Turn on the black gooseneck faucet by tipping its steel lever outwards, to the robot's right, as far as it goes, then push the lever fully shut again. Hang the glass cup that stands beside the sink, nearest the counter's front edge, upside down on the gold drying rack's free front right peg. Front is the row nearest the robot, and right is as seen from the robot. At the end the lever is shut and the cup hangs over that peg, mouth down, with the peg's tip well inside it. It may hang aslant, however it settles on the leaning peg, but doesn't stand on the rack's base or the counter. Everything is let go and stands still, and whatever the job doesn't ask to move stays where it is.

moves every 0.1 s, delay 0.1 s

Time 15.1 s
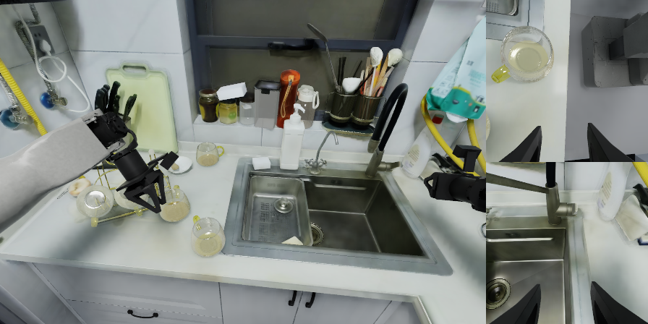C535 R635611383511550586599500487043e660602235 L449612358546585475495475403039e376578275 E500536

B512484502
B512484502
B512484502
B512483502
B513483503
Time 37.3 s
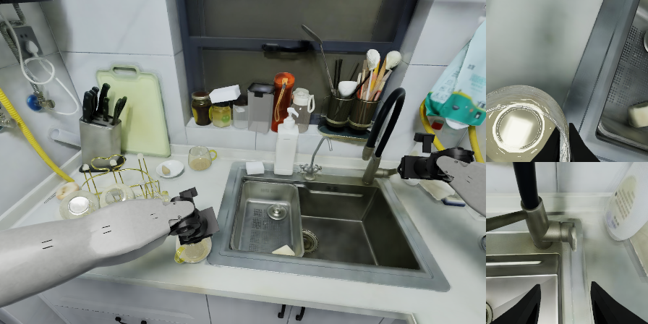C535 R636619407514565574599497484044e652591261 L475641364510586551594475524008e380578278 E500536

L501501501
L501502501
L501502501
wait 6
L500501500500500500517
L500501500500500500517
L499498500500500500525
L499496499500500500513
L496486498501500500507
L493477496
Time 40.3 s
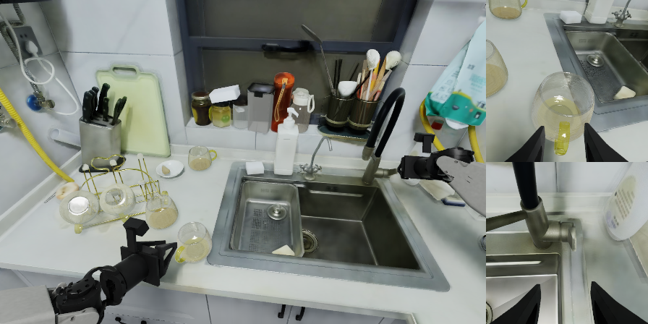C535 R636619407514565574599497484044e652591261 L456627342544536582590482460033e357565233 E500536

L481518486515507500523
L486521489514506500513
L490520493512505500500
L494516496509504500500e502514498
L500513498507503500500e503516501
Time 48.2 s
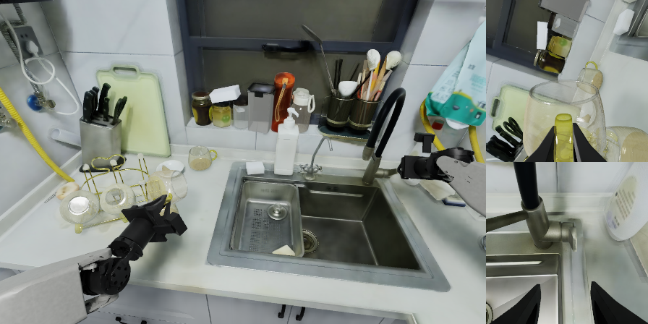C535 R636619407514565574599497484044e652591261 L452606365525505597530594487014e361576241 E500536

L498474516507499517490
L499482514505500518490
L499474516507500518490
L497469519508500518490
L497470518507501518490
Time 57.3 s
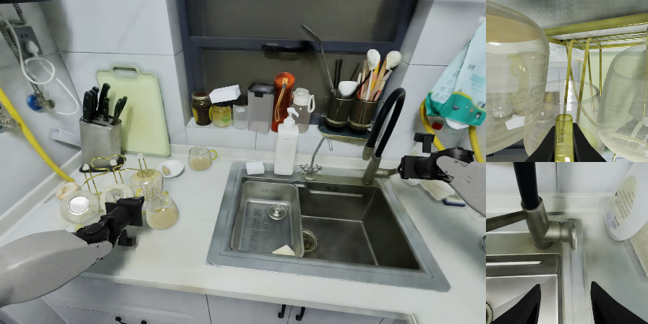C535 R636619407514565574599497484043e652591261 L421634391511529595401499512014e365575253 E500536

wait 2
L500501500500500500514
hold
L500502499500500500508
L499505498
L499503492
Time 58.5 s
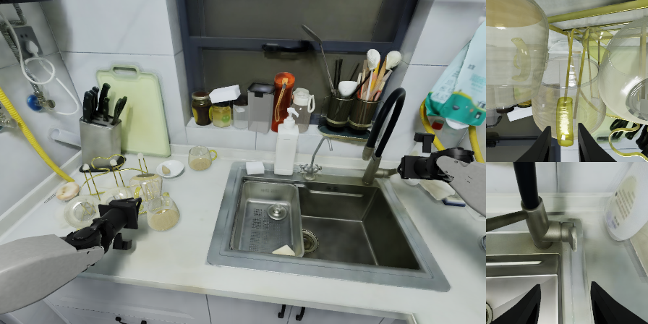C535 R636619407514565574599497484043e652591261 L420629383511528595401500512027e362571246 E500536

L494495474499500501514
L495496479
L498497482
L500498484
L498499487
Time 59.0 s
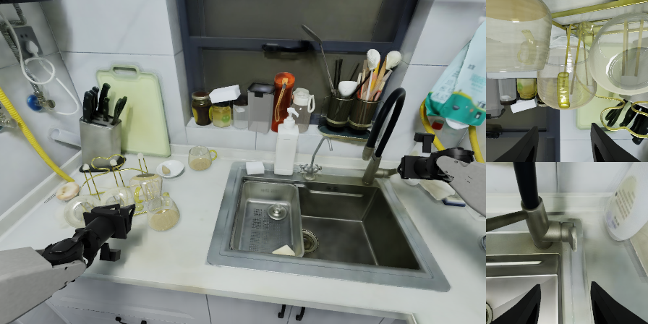C535 R636619407514565574599497484043e652591261 L419624373511528595401500512045e358566237 E500536

L498501490
L499501491
L499501491
L499501491
L499502491
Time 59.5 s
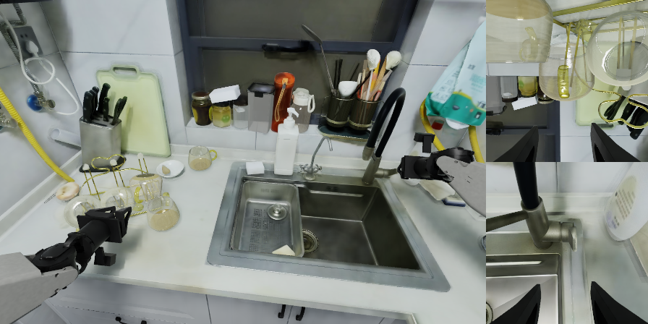C535 R636619407514565574599497484043e652591261 L418622368511528595401500512045e357564233 E500536

L499503494
L500504496
L500504498
L501504498
L500504498
L500504499
L500504499
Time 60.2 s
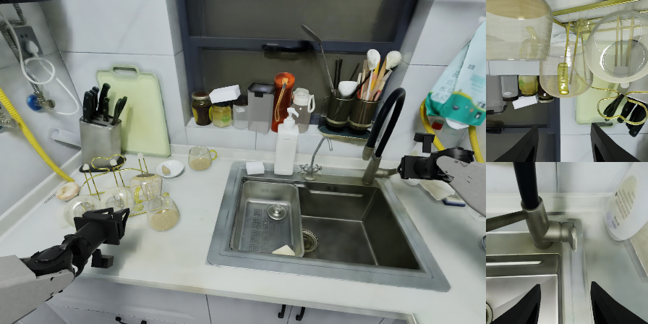C535 R636619407514565574599497484043e652591261 L418622367511528595401500512045e356563232 E500536

L500503499
L500503500
hold
hold
hold
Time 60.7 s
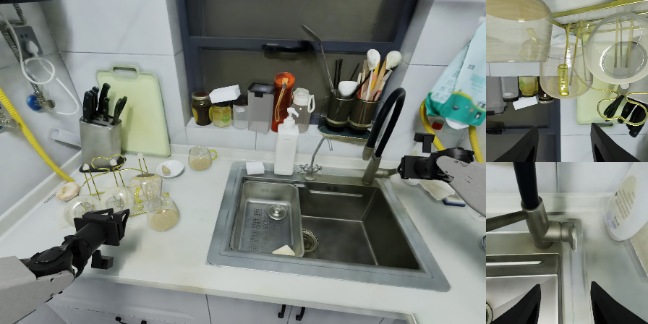C535 R636619407514565574599497484043e652591261 L418622367511528595401499512045e356563231 E500536

hold
hold
hold
hold
hold
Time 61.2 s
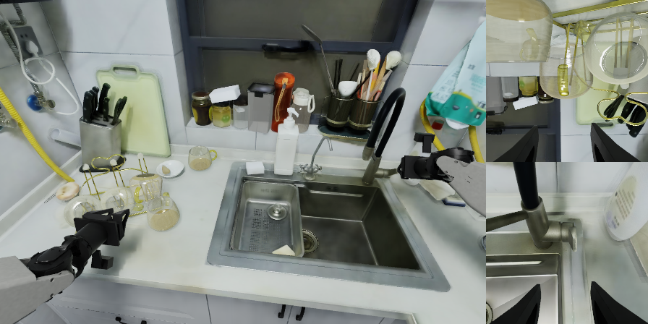C535 R636619407514565574599497484043e652591261 L418622367511528595401499512045e356563231 E500536

hold
hold
hold
hold
hold
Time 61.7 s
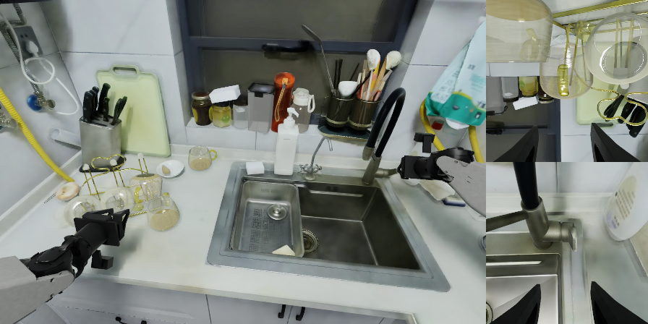C535 R636619407514565574599497484043e652591261 L418622367511528595401499512045e356563231 E500536

done
